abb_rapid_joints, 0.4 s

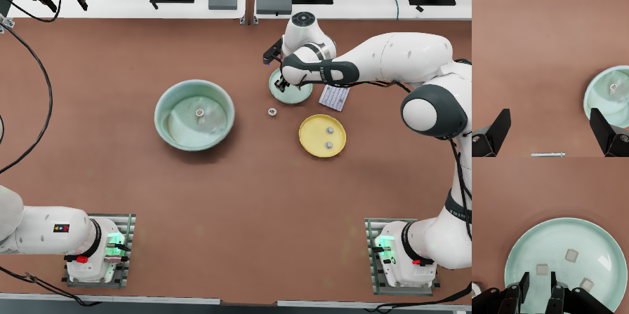R joints 19 47 16 -85 -15 131 -8, 607 -151 38, 0 0 -100, 74 -67 0, 33. L joints 2 8 0 -88 -3 97 0, 612 523 417, 3 -5 -100, 1 -100 5, 89. Camera -55 37 1038, 33 1 -94, 1 -100 -1
T_ROB_R: MoveAbsJ [19.2,47.2,15.6,-85.4,-15.4,130.9,-7.8], vmax, fine, tool0;
T_ROB_R: g_MoveTo 33.2;
T_ROB_L: MoveAbsJ [1.7,7.9,0.2,-88.3,-2.9,97.2,0.3], vmax, fine, tool0;
T_ROB_L: g_MoveTo 88.8;

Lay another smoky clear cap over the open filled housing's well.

T_ROB_R: MoveAbsJ [19.1,48.0,15.9,-83.1,-15.1,129.1,-8.9], vmax, fine, tool0;
